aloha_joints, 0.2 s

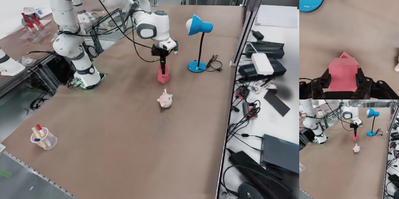R joints 13 17 6 -123 -3 140 1, 538 180 95, 0 -1 -100, 36 -93 0, 51. Camera 872 -603 745, -35 57 -74, 90 41 -12
[0.222, 0.302, 0.101, -2.149, -0.059, 2.443, 0.017, 0.79]

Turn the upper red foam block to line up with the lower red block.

[0.220, 0.278, 0.103, -2.147, -0.054, 2.416, 0.013, 0.17]
